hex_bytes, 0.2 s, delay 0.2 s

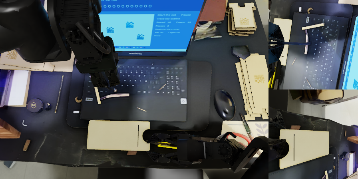R 13 681 -2, -78 63 3, 3 -1 100, 25. L -99 519 162, 2 99 -16, 99 0 11, 6. Camera 716, -5 96 27, 100 6 0

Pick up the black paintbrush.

800800800800800800CE17257E98557EE9C581CF9D
